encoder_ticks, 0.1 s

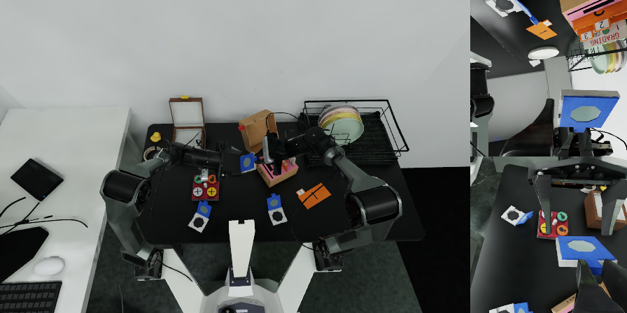R joints 13 86 -57 54 56 -110, 285 -82 294, 13 72 -68, 98 -1 18, 15. L joints -21 103 -56 -85 56 -46, 292 -12 258, 4 -90 -43, 99 -3 17, 76. Camera -167 10 1078, 51 -2 -86, -5 -100 -1
2196,3022,1399,2666,2690,794,15,1809,3225,1415,1077,2683,1526,76

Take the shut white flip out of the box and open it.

2196,3022,1399,2666,2690,794,0,1795,3235,1410,1059,2671,1537,78
